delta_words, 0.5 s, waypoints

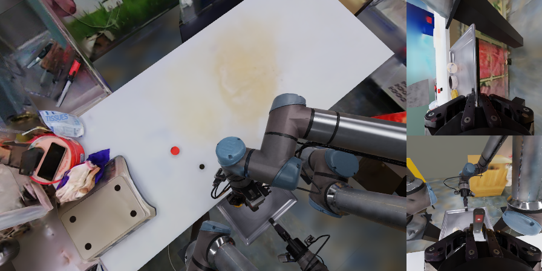R 167 672 -133, 32 78 -54, -85 -1 -52, 26. L 342 922 -285, -51 60 62, 37 80 -47, 7. Camera 904, 0 99 16, 100 0 0

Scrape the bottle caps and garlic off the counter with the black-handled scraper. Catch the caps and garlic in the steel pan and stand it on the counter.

R left 10 up 2 away 11 tipaway 0 close 26 L right 0 close 7
